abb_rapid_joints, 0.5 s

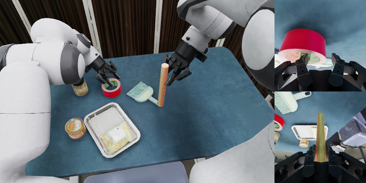R joints 1 -3 -6 -131 34 99 -4, 406 -152 253, -33 59 -74, -87 -49 0, 24. L joints -7 53 7 -78 -44 101 -87, 626 75 44, -36 -60 -71, 86 -51 -1, 56. Camera -97 -7 790, 65 -4 -76, -9 -100 -3
T_ROB_R: MoveAbsJ [1.3,-3.1,-5.9,-131.4,33.9,99.3,-3.7], vmax, fine, tool0;
T_ROB_R: g_MoveTo 24.4;
T_ROB_L: MoveAbsJ [-7.2,53.3,6.6,-78.1,-44.2,100.5,-86.6], vmax, fine, tool0;
T_ROB_L: g_MoveTo 56.1;

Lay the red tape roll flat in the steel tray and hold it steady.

T_ROB_R: g_MoveTo 0.0;
T_ROB_L: MoveAbsJ [-6.6,53.8,5.9,-77.7,-44.6,100.9,-86.0], vmax, fine, tool0;
T_ROB_L: g_MoveTo 56.0;
